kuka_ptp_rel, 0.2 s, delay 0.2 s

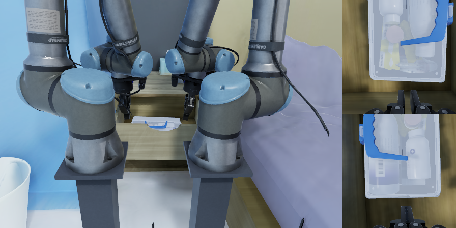R joints -66 -96 -150 -20 97 -62, 334 -126 -32, 3 16 -99, 100 -8 1, 1. L joints 59 -84 152 -166 -89 63, 345 114 -31, 10 -8 -99, -99 6 -11, 11. Camera -564 15 376, 91 -8 -40, -7 -100 4

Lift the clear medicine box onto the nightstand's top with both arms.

R: PTP_REL {A1 0.26, A2 -3.31, A3 -0.35, A4 3.67, A5 -0.02, A6 0.26}
R: GRIP(0.3)
L: PTP_REL {A1 -0.22, A2 3.43, A3 0.46, A4 -3.89, A5 0.02, A6 -0.23}
L: GRIP(0.0)
